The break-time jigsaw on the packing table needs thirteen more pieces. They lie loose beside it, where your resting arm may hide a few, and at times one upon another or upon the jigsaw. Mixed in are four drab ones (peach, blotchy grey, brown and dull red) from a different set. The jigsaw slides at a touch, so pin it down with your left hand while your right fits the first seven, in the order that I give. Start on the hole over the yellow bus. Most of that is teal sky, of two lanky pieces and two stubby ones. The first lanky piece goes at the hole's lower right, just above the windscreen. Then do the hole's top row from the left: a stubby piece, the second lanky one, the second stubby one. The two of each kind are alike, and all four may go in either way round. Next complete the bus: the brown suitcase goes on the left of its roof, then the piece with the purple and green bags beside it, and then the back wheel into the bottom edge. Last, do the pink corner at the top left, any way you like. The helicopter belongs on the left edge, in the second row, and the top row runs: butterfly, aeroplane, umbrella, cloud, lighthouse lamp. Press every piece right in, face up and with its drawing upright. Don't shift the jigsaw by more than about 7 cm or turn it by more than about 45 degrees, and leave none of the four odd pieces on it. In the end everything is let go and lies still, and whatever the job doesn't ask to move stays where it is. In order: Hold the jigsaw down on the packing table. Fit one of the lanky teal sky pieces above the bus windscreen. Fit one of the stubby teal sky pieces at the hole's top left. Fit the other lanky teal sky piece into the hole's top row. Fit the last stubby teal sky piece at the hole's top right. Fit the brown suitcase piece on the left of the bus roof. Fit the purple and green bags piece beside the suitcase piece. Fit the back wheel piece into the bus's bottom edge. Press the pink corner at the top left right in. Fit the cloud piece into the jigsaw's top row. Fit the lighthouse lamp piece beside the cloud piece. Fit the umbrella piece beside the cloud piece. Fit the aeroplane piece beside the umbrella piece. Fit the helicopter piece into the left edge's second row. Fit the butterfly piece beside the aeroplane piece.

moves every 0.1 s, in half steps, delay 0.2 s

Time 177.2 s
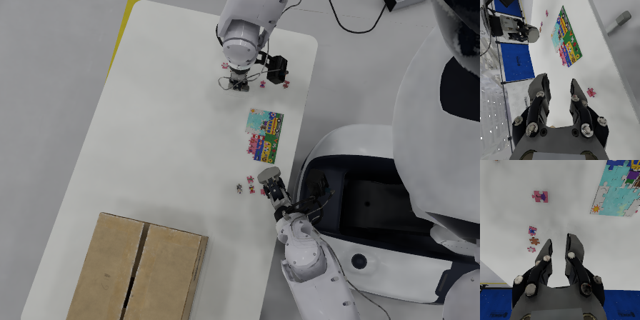C577 R493736370500600501485501401023e531604381 L516721285464542583550584480040e560647175

R469514560 L469468381534442472500
R482512539e507526505 L469476381534444472500
R496506515e505516505 L463482382536444472500
R501502506 L461486383536442472500
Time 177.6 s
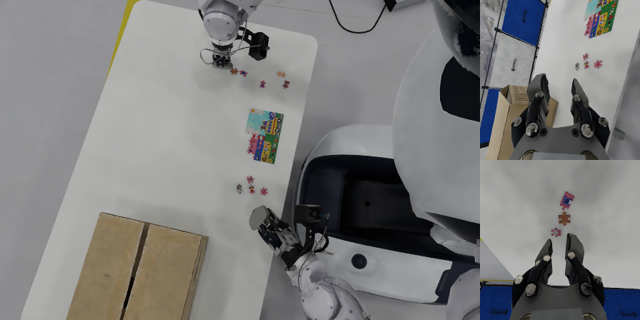C577 R486737380499600503487502401023e532607381 L509714264440531574565573522041e567639167

L453492384534442472500e530474483
L449496387534444472500e528478487
L440496388536442474500
L432500393536442472500
